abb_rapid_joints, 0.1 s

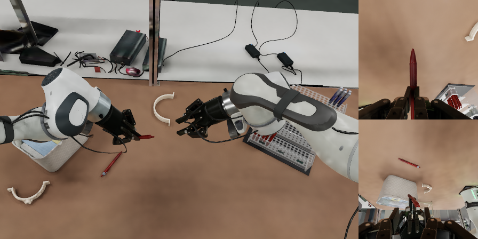R joints 7 3 22 -120 63 130 77, 485 -93 339, -4 77 -64, -100 -5 0, 43. L joints -3 15 -38 -115 -34 145 -87, 488 54 267, 0 -58 -81, 97 -21 15, 9. Camera -10 -6 1097, 57 -9 -82, -3 -100 9
T_ROB_R: MoveAbsJ [7.3,3.5,21.7,-119.8,62.7,130.2,77.2], vmax, fine, tool0;
T_ROB_R: g_MoveTo 43.3;
T_ROB_L: MoveAbsJ [-3.1,15.1,-37.9,-115.5,-33.9,144.8,-86.6], vmax, fine, tool0;
T_ROB_L: g_MoveTo 8.5;

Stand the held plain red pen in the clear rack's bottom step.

T_ROB_R: MoveAbsJ [9.0,7.3,22.9,-118.9,63.8,135.2,76.2], vmax, fine, tool0;
T_ROB_R: g_MoveTo 43.9;
T_ROB_L: MoveAbsJ [-6.2,19.0,-37.4,-113.1,-36.8,149.4,-97.8], vmax, fine, tool0;
T_ROB_L: g_MoveTo 0.1;
